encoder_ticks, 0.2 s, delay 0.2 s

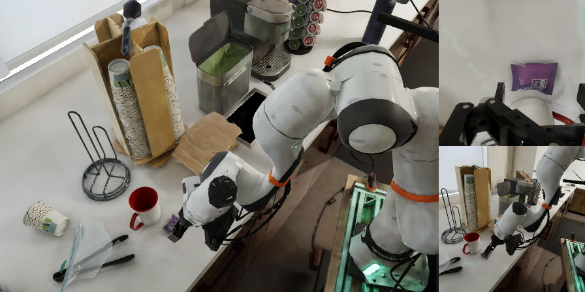R joints 6 23 3 -130 -78 171 91, 563 144 55, 42 -5 -90, 13 99 1, 81. Camera 278 530 1026, 23 -57 -79, -93 -38 0
2119,2309,2080,567,1160,3998,3086,81

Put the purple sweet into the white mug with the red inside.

2114,2340,2076,597,1147,4007,3081,81
